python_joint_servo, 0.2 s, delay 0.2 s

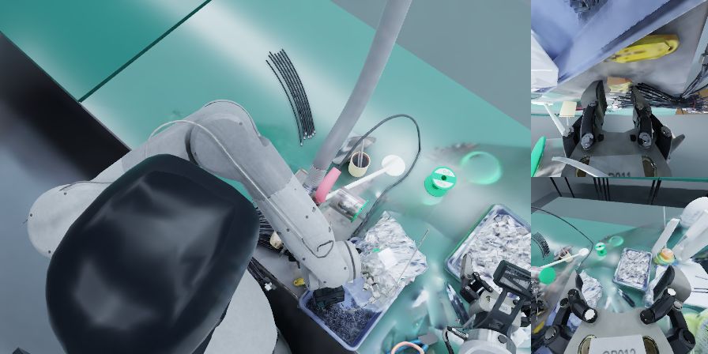R joints -80 -58 121 -131 -36 -7 80, 453 -346 261, 93 24 -29, 25 -97 -1, 126. L joints -22 -107 32 -91 -5 -25 -70, 314 -26 19, 22 34 -91, -84 54 0, 42. Camera 17 -169 1094, 31 28 -91, 67 -74 0
right.servo_j([-1.394, -1.020, 2.106, -2.292, -0.627, -0.129, 1.388])
right.gripper.move(0.126)
left.servo_j([-0.386, -1.874, 0.564, -1.581, -0.089, -0.437, -1.222])
left.gripper.move(0.042)

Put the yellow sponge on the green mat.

left.servo_j([-0.381, -1.873, 0.570, -1.580, -0.084, -0.433, -1.218])
